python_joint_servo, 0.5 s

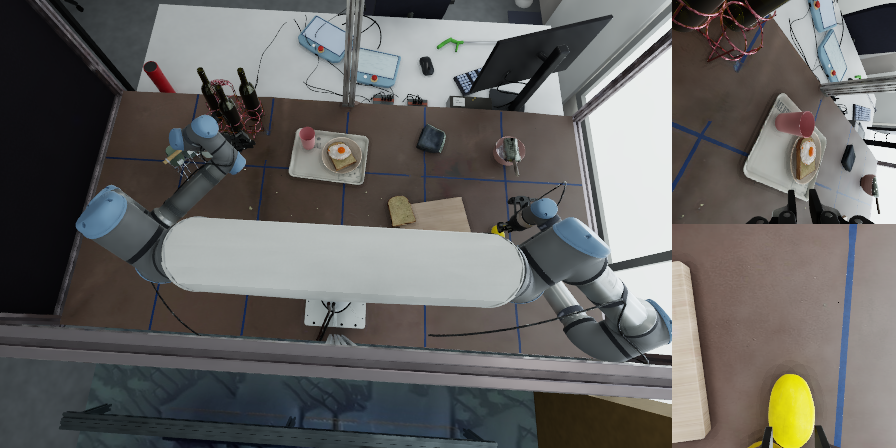R joints 62 -116 102 -50 127 34, 311 -730 94, 0 1 -100, 8 -100 -1, 40. L joints -66 -113 -108 41 133 71, 568 393 283, 37 -65 -67, 33 -58 74, 17. Camera -143 13 1584, 28 1 -96, 5 -100 1
right.servo_j([1.089, -2.029, 1.786, -0.875, 2.220, 0.585])
right.gripper.move(0.040)
left.servo_j([-1.144, -1.966, -1.877, 0.710, 2.328, 1.238])
left.gripper.move(0.017)

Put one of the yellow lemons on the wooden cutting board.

right.servo_j([1.062, -2.020, 1.761, -0.848, 2.205, 0.603])
right.gripper.move(0.080)
left.gripper.move(0.018)
